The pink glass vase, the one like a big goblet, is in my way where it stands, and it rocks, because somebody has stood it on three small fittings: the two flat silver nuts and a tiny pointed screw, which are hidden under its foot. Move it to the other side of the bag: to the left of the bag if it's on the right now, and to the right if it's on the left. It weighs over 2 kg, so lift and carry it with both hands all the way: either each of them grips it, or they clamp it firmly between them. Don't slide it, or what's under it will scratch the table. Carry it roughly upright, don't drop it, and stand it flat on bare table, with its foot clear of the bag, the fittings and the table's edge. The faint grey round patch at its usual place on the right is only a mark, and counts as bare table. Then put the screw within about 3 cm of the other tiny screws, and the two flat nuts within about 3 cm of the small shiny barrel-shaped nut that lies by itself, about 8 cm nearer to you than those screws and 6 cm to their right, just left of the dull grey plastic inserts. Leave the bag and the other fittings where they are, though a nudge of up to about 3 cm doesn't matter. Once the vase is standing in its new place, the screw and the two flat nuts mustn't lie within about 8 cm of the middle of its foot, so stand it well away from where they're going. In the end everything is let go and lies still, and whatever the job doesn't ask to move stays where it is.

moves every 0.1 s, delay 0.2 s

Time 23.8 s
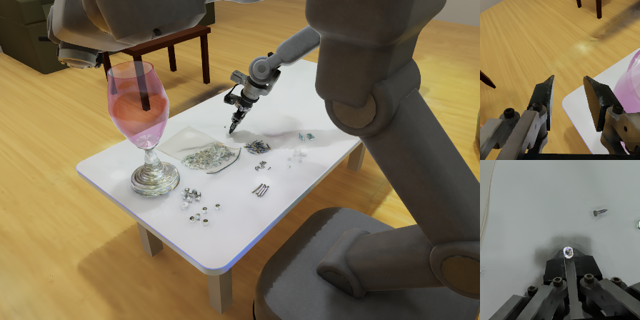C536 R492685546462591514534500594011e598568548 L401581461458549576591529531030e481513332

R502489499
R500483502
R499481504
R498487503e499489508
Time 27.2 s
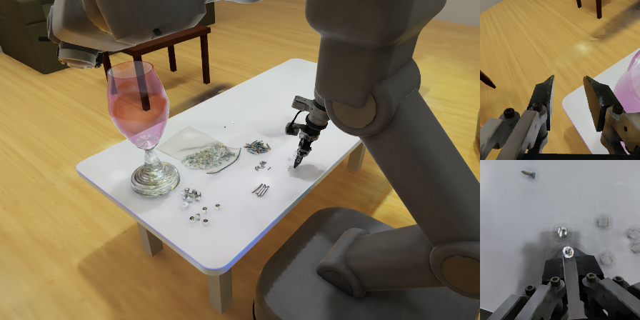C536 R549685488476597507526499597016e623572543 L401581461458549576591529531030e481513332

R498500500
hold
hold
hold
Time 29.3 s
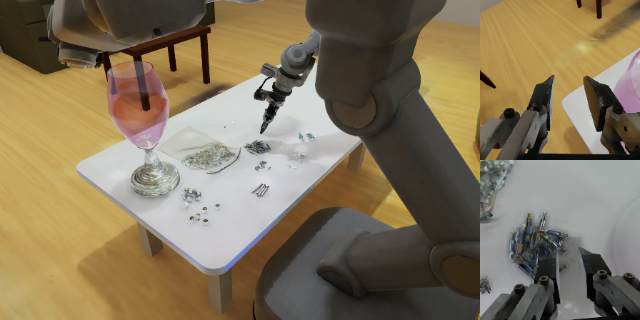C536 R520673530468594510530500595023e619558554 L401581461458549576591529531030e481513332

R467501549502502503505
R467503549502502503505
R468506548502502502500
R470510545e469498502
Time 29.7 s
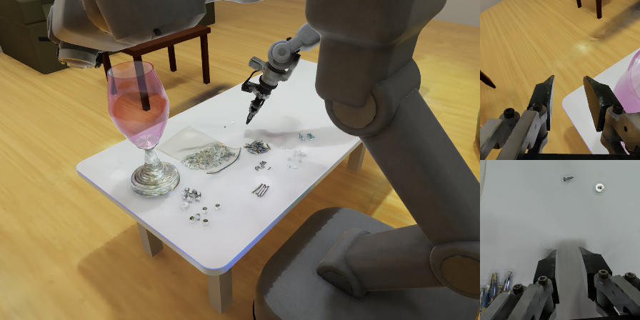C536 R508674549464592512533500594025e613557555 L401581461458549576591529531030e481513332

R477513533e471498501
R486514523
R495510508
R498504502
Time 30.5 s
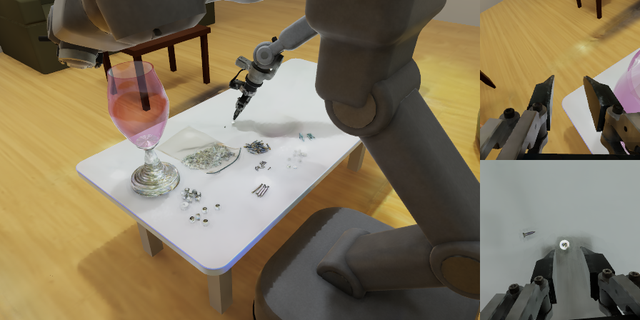C536 R497679566463592514535499594028e601558555 L401581461458549576591529531030e481513332

hold
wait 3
R499504500
R497509501
R497512501
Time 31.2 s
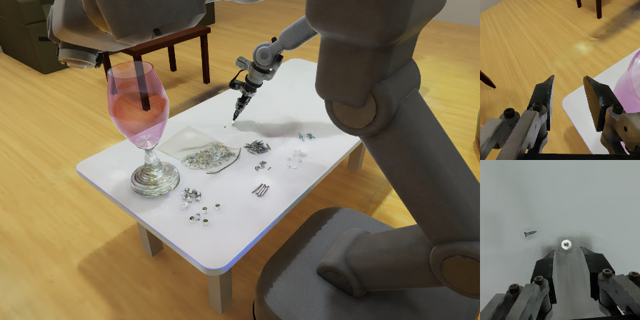C536 R497680566463592514534499594028e601558555 L401581461458549576591529531030e481513332

R498513500
R499510500
R500507500e492496502
R501505500500500500481e492494503
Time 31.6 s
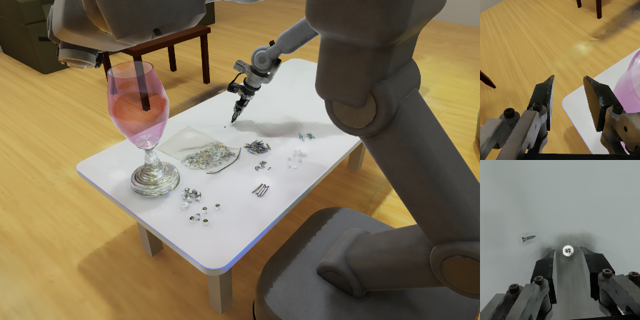C536 R495683566462592514534499594028e598559554 L401581461458549576591529531030e481513332

R500504502500499500481
R501503500500500500487
R501502500
R502502498
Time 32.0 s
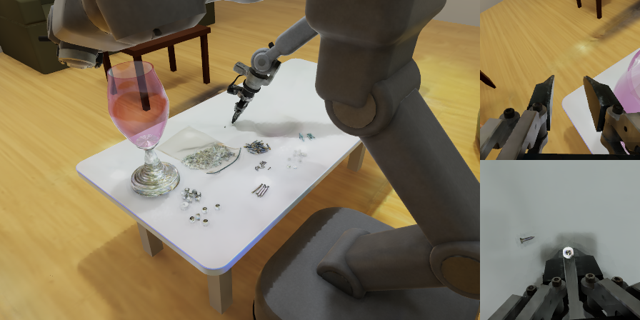C536 R494685566462591514534500594012e596558554 L401581461458549576591529531030e481513332

R502502498
R502495498
R502489499
R501484501
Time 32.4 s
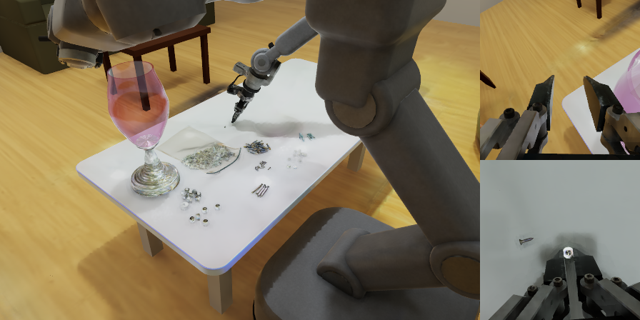C536 R494685566462591514534500594011e596558554 L401581461458549576591529531030e481513332

R499481504
R499487502e501490506
R499494502e498493504
R501499503
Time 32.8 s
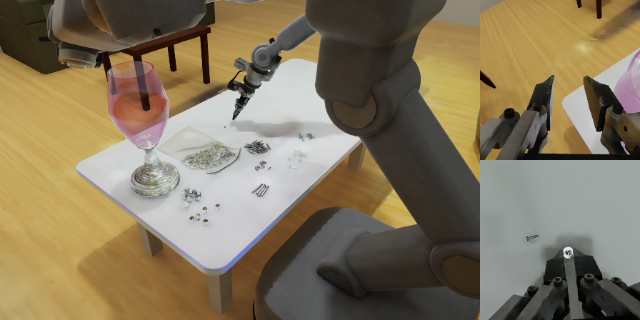C536 R495681565463592514534500594011e598556556 L401581461458549576591529531030e481513332

R501500502
R500499502
R500499502
R500500502
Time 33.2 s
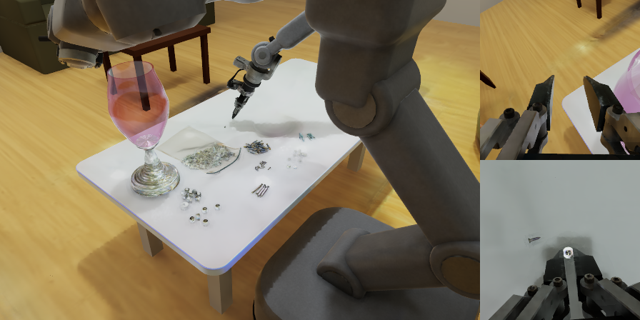C536 R495679566462592514534500594011e597554557 L401581461458549576591529531030e481513332

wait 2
R507494489
R513488478
R521485460498499499500
R526484450498498498500
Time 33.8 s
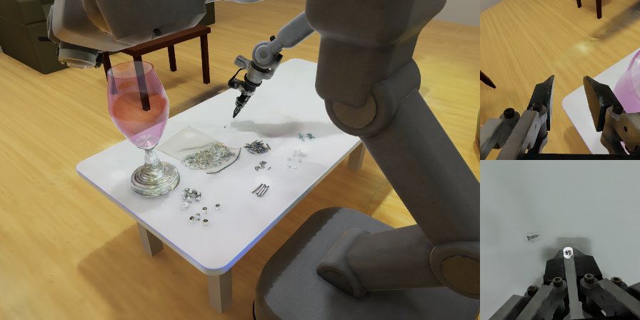C536 R497678564463592515535499594011e599554557 L401581461458549576591529531030e481513332

R529489444498497498500
R530494442498497497500
R532499442497497496500
R532501442497497496500
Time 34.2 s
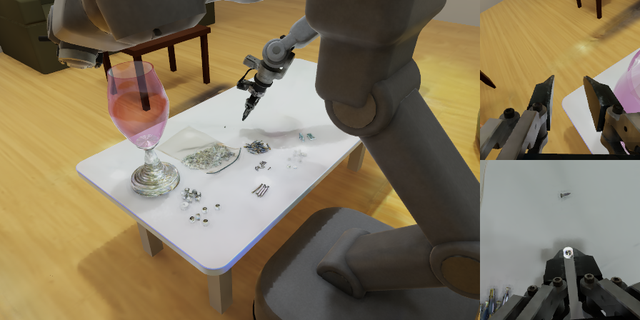C536 R507672547465593514533499594011e607553558 L401581461458549576591529531030e481513332

R533502443498497496500
R533503442497496496500
R533504441497496496500
R532504443498497496500
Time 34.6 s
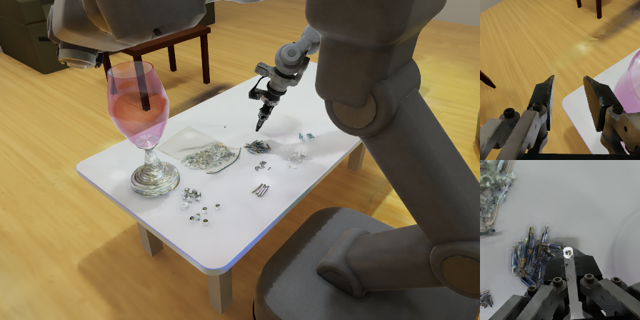C536 R519672526470595511530499595011e611555557 L401581461458549576591529531030e481513332

R532508440497497496500
R532512441497498496500
R528519449498498498500e506528479
R524523454e508529477
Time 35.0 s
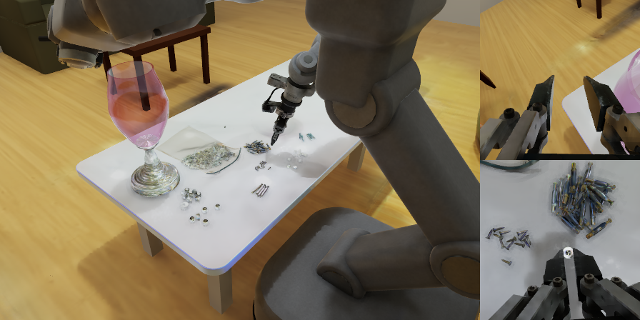C536 R532675505475596508527499596011e612561553 L401581461458549576591529531030e481513332

R518523471
R509520485
R502512497500500500512
R501505498500500500512
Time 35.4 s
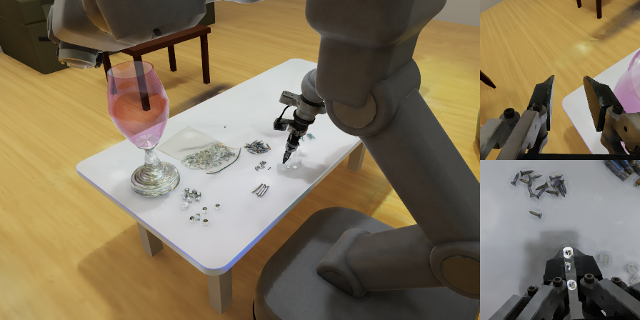C536 R539683491475597506526500597011e613569547 L401581461458549576591529531030e481513332

R500500498500500500509
R500500497
R500500497
R500500497
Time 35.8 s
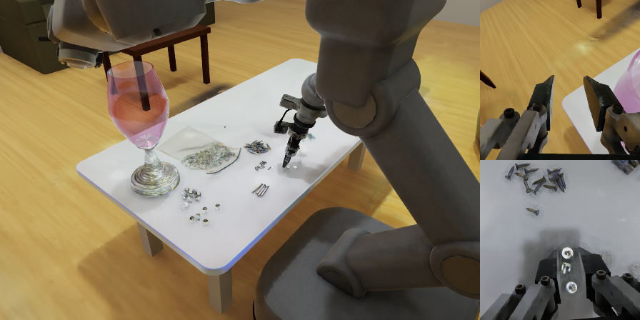C536 R540685491475597507526500597022e613570546 L401581461458549576591529531030e481513332

hold
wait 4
R497489504
R493478507
R479473524501504501500
